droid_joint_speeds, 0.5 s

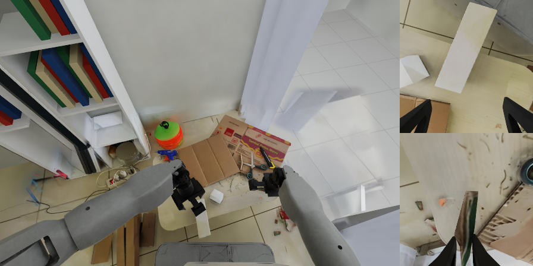R joints 7 -17 13 82 72 -8 71, 404 -250 61, 2 1 -100, 100 4 2, 16. L joints 18 40 -61 -97 -37 -11 74, 326 96 160, -27 -20 -94, -55 83 -2, 72. Torso joints -545. Base. Camera 161 60 990, 51 1 -86, 0 -100 0

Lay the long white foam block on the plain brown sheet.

[0.01, 0.00, 0.00, 0.01, 0.00, -0.01, 0.01, 1.00, 0.07, -0.17, -0.35, 0.04, -0.43, -0.35, 0.01, 0.19, 0.000, 0.000, 0.000, 0.000]
